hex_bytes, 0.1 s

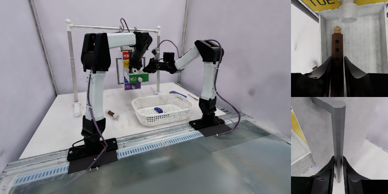R -7 220 1000, -90 0 44, 44 0 90, 12. L -87 195 858, -34 59 73, 94 19 28, 20. Camera 456, 0 40 91, 100 0 0

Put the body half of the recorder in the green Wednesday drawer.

800800800800800800FFF809802840802831800FFF
